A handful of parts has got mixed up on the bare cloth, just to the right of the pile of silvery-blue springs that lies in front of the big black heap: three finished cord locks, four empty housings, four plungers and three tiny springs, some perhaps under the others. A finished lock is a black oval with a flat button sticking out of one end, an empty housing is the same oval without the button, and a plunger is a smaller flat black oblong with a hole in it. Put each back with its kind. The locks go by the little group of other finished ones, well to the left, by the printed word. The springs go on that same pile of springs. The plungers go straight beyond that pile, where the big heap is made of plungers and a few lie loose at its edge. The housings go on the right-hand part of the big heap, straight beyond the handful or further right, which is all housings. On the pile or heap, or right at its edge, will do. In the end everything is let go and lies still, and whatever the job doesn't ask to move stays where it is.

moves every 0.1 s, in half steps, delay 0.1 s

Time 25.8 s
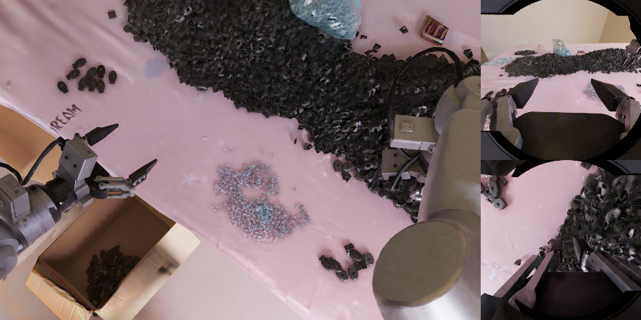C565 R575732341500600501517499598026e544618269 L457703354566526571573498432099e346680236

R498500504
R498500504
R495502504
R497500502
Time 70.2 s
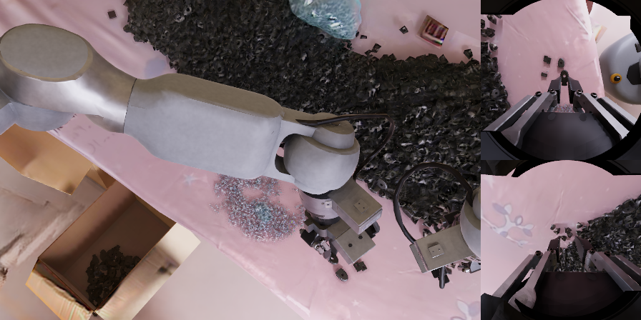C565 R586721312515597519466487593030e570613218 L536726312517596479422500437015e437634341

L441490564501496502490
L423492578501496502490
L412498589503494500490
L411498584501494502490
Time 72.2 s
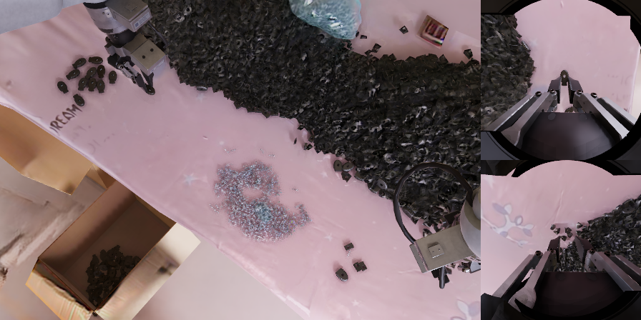C565 R586721312515597519466487593030e570613218 L448730401515598486436499423015e377626351

L409522596504490502490
L415526586502492503490
L440528563501494502490
L457526542501494502490
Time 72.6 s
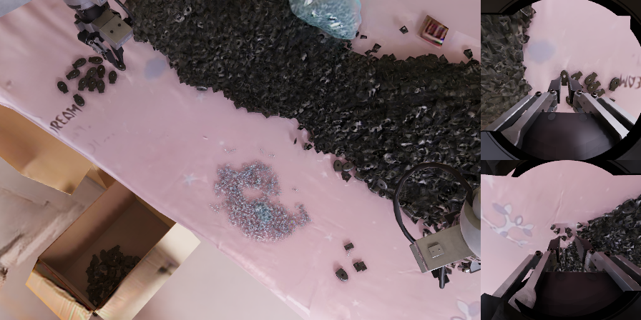C565 R586721312515597519466487593030e570613218 L431735418515598488439500421015e380630351

L480516520500496500514
L495504506500498500509
L500498503500498500506
hold
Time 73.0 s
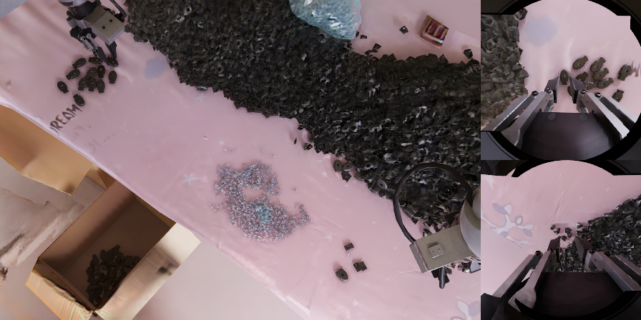C565 R586721312515597519466487593030e570613218 L427737421515598489441500419023e384632351

hold
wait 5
R475504496497500502500 L500484500
R451508494493500508500 L500468500
R411516492487498512500 L500446500
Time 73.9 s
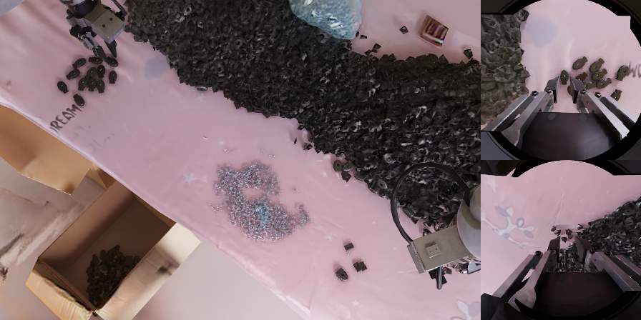C565 R583721311514598517467488594030e570613219 L427735422515598489442500419023e383631351

R390520490484498515500 L502434499
R381524492484496515500 L503444500
R389526488484496515500 L504460499
R418526491488498511500e492526526 L500482497
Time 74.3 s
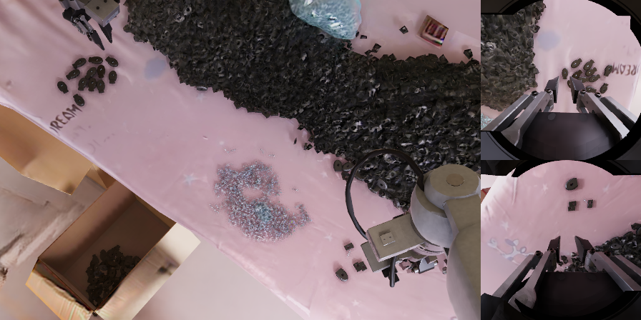C565 R562725309503600506467496594030e569615225 L427724422515598489442500419023e379626351

R449524496493500508500e493524518 L499494498
R476514498 L496502498
R493504500 L496502498e500490500
L497502500e501490502
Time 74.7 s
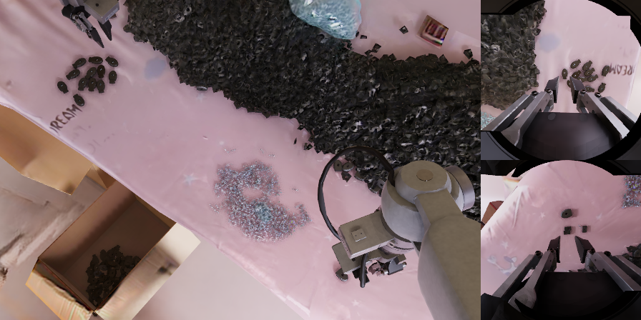C565 R553729308499600501466499594030e568618228 L428722421515598489442500419023e378624351

hold
hold
hold
hold
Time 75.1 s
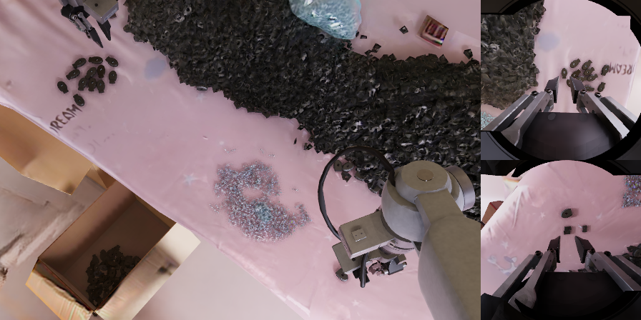C565 R553729308499600501466499594030e568618228 L427722422515598489442500419023e378624351

hold
hold
hold
R500512503500496500500
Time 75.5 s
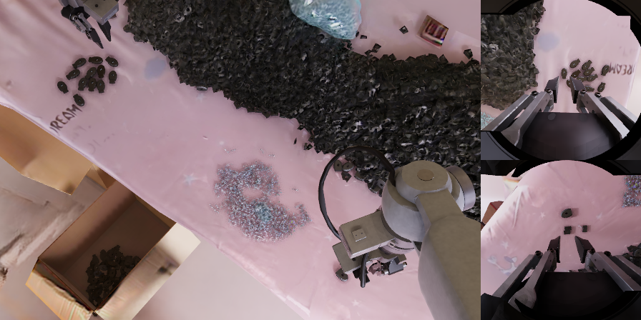C565 R553729308499600501466499594030e568618229 L427722421515598489441500419023e378623351

R500526503500492500500
R500532500499492498500
R502532496
R502526499
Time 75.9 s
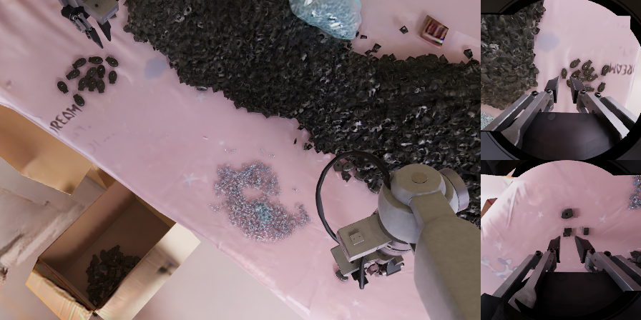C565 R553734308499600501463499593030e567620230 L427722422515598489442500419023e378623351

R502520499
R500514500
R500512500
R502506499500500500470
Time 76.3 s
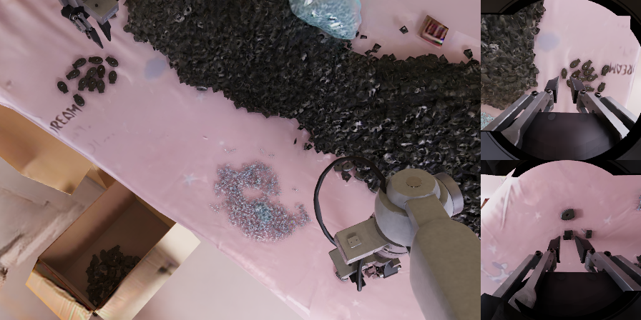C565 R553737308499600501463499593030e567622231 L427722422515598489442500419023e378623351

R502502499500500500470
R502502499500500500481
R502502499500500500485
R500502500500500500485
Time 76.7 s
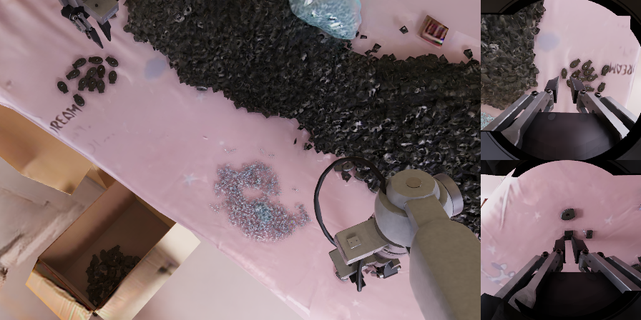C565 R553738308499600501463499593015e567622231 L427722422515598489442500419023e378623351

R500502500500500500485
R500488500
R500474500
R500454500
R500440503
R499446506
